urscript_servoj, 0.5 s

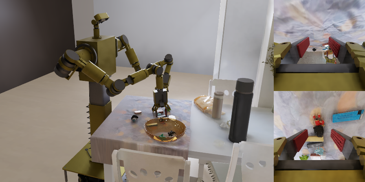R joints -40 106 -149 61 36 -92 -60, 523 -69 56, 5 12 -99, -87 -48 -10, 61. L joints -119 -97 62 -92 -37 131 -89, 412 310 64, -3 -77 -64, 100 -5 1, 52. Camera 939 -1744 871, -32 88 -34, 94 34 0
servoj([-0.6977, 1.8486, -2.5923, 1.0576, 0.6241, -1.6132, -1.0479]) # right
rq_move(68) # right
servoj([-2.0772, -1.6929, 1.0816, -1.6089, -0.6460, 2.2805, -1.5527]) # left
rq_move(96) # left

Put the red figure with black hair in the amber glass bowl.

servoj([-0.7073, 1.8692, -2.5985, 0.9821, 0.6111, -1.5565, -1.0709]) # right
rq_move(62) # right
rq_move(95) # left
